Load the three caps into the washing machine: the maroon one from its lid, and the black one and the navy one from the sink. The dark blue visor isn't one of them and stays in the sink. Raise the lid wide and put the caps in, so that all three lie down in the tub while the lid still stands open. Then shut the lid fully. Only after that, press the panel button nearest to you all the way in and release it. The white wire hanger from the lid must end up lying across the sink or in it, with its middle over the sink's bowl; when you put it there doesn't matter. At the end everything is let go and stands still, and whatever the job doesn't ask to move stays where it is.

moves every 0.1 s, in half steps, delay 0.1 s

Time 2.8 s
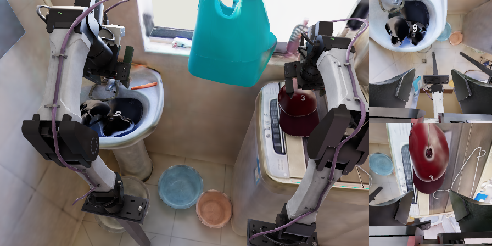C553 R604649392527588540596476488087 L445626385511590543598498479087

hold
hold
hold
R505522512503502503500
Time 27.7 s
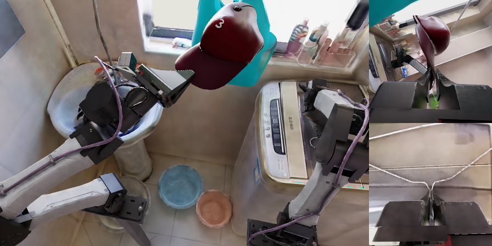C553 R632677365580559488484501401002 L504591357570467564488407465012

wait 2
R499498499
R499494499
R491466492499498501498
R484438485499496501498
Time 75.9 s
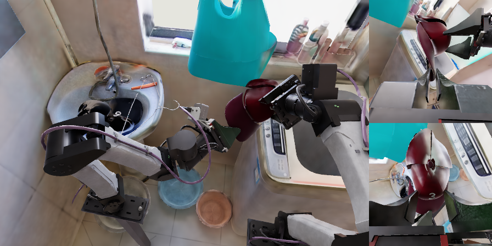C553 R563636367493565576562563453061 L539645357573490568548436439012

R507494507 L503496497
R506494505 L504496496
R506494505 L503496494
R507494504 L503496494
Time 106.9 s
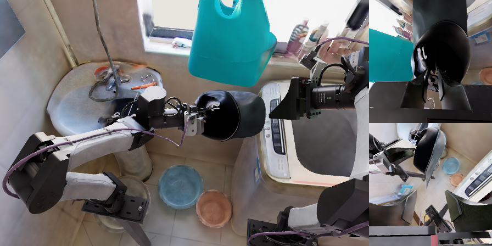C553 R563626353431556545572549549069 L519647372596518523501576435021

L493498510548498500490
L495496512550498502490
L495496512551498500490
L496498510550498502490
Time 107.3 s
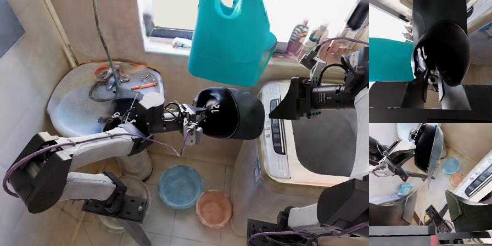C553 R563626353431556545572549549069 L519646372596513525500588453021

L496502510537498501490
L496498507524498500490
L496498507514496499490
L496502504510496501490
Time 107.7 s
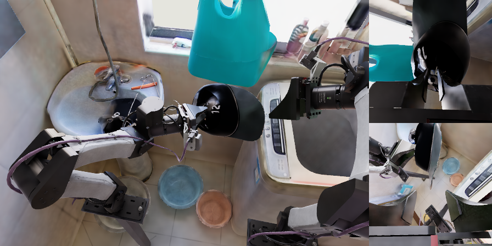C553 R563626353431556545572549549069 L519646372596509526500594465021

L494508503506496503490
L494512503
L494512503
L497508503
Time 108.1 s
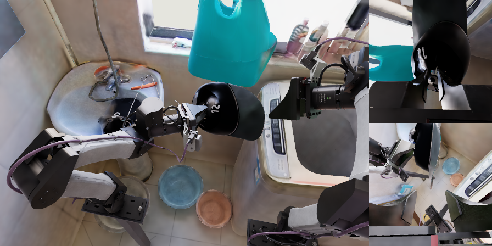C553 R563626353431556545572549549069 L519646372596509527500595467021

L497504503
hold
hold
hold
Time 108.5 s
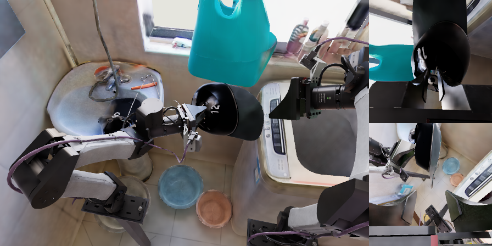C553 R563626353431556545572549549069 L518647373596509528500595468021

hold
R484512515497498500500
R466522529
R457534539496498499500
R461542546493504499500
R481534542496508499500
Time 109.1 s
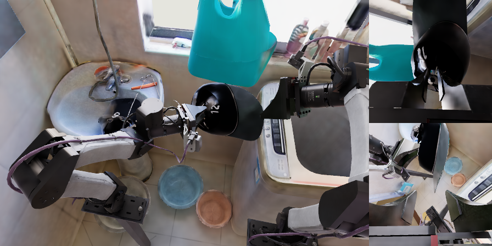C553 R556629355429558540569550552069 L518647373596509528500595468021

R485532540499508499500
R486534539499508499500
R483536536497506500500
R489528530497506500500
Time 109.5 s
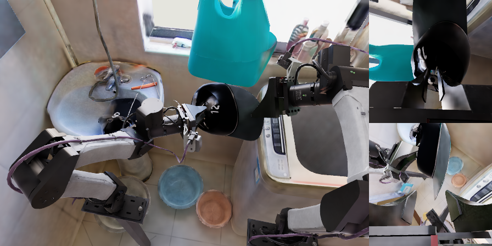C553 R552632358429558540570550551069 L518647373596509528500595468021

R494526530500508500500
R493528529500506500500
R493530526497506500500
R491526525
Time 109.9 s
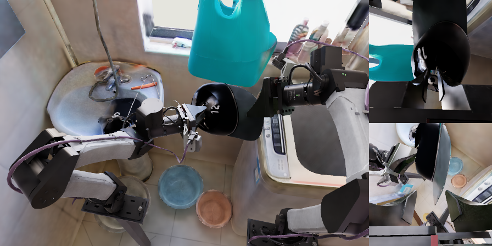C553 R550633360430558541571550551069 L518647373596509528500595468021

R491526525
R491528525
R495526523
R500522521500506500460
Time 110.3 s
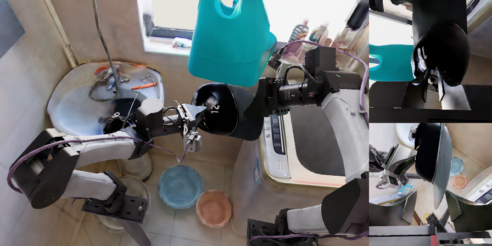C553 R548635361430558541571550550069 L518647373596509528500595468021

R502520518500504500460
R501520517499504499460
R496514510497502503469
R495514509496502504476
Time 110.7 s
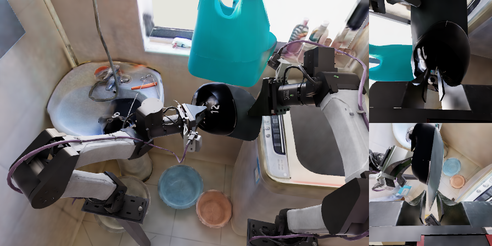C553 R549636363432559543573549548015 L518646373596509528500595469021

R496514507499498504486
R496512507501496501486
R499508507503496500487
R499506504
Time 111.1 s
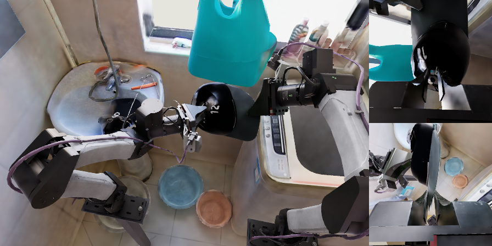C553 R549637364431559543572551547013 L518646373596509528500595469021

hold
hold
hold
hold
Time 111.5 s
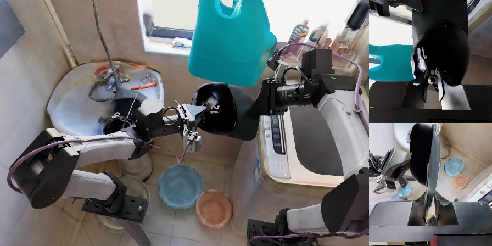C553 R548637364431558543572551547013 L518646373596509528500595469021

L501500499497500500540
L500500500497500500540
R501500499501498499488 L500500500499500499540
R501494501500502500490 L501502499497500500517
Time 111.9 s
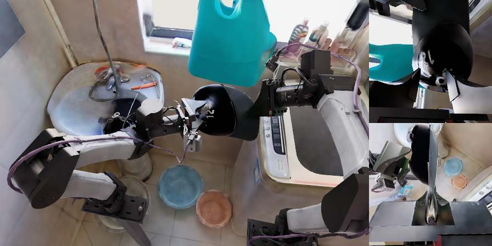C553 R548638364430559541571549550010 L518646373595509528500595469063

R501492501499504501491 L501502499497502500512
R501492501499504501491 L501502499499502501505
R502490504
R500490503 L504502496
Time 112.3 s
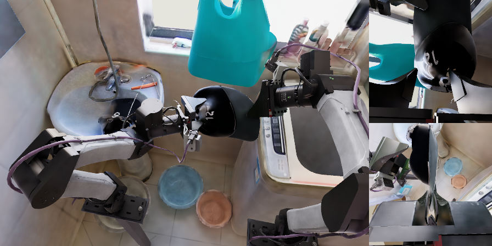C553 R548638363430559541571549550009 L518646373595509529501595469075

R500490503 L503502497
R500492503 L501502499
R502492504
R501492501 L474502487
R501494501 L445500477
L432502471
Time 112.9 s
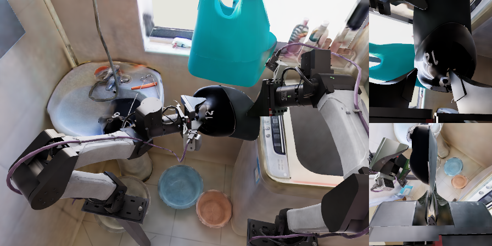C553 R547636363429557541570552550009 L514643372596507527502595469075

R535494500498514496491 L439512475490496499500
R571492499495528490491 L453524487482490500500
R588492498494534486491 L463532496476486500500
R591486488492534488491 L470528500473482497500
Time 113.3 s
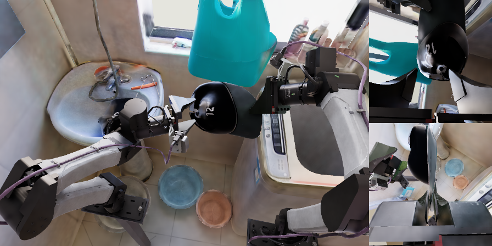C553 R555635366435559548576550542009 L508641369596506528505594465075

R578482473488530492491 L475522501470478494500
R568482470488526495491 L476522505470478494500
R569480468488526495491 L476520511468472493500
R569480465488526495491 L479520514467470492500
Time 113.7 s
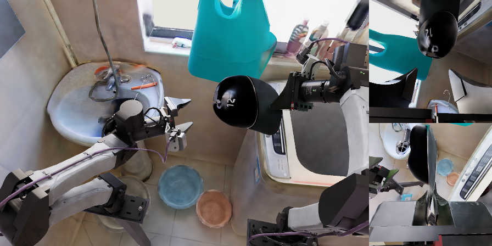C553 R567631365446562557584548527009 L506642368594506532510588454075

R565484467487524496491 L479514514471470493500
R566488468487526496491 L478508518471468490500
R569490468484528497491 L477500520470466489500
R565494473484526499491 L480494519475468489500
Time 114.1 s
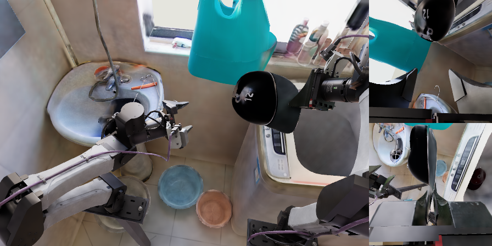C553 R580626363459565564589545512009 L505644368591510539517579441075

R568496475483526498491 L480486519474468487500
R571498475482526500491 L480484519474466487500
R561500477483522498491 L480484519477468487500
R567504480481522497491 L480484519475466486495
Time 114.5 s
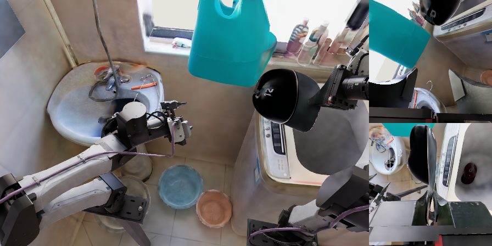C553 R593623363471568567591542496009 L504643368588512546527568432075

R570508479480522495491 L478486521472464486495
R563510481481518497491 L480486519477468487500
R566518484481516494491 L480484519475466486500
R569522487480514493491 L480488519472464486500
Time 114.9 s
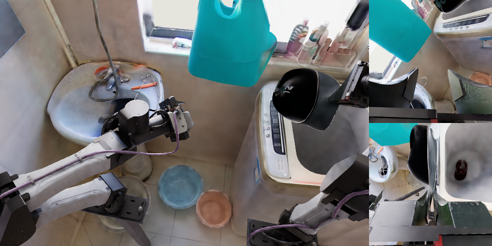C553 R604622363482573566591538483009 L503642369583515554537556426071

R562520488480512493491 L481486518477468487500
R565528494480508490491 L481488521475466489500
R566536495477504487491 L480492519473466489500
R562538497477502487491 L482492516475468489500
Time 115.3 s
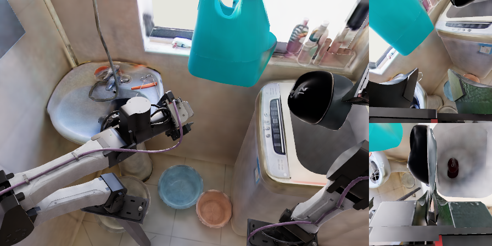C553 R616624365491577563592530476009 L502640370578518560548543424071

R567546501475500486491 L481494518475468489500
R567552504472496483491 L480498519474468490500
R568554505472494483491 L481496518474468490500
R570556506471492482491 L480494517475468489500
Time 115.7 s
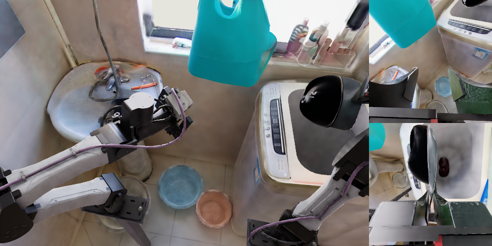C553 R627629369498583556595520474009 L501640371573523565558529424071

R570558506469492480491 L479496514475468489500
R568556505469492480491 L478498515475470491500
R544542494475492486491 L477494517473468489495
R519530482481494494491 L474494517470464489495
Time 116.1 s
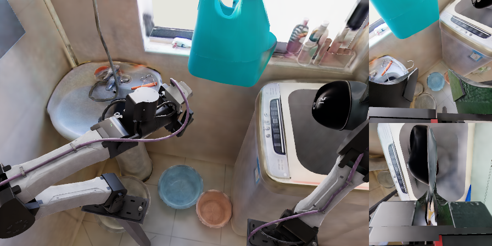C553 R639636374506588548597507475009 L500640371567530567566515427069

R500516476484496499491 L470500519467462489500
R495512479489498501491 L466504520466460490500
R493512481490498502491 L459508522464460492500
R493514481489498503491 L456510522464460492500
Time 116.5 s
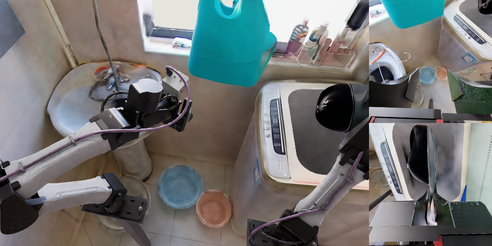C553 R640637373507588546597505476009 L498640372560540569576498435066

R492514482489498503491 L451514521466462493500
R491512486492498503491 L451518518467466495500
R495510490494500503491 L448522515469470499500
R498508496 L448524515469474499500
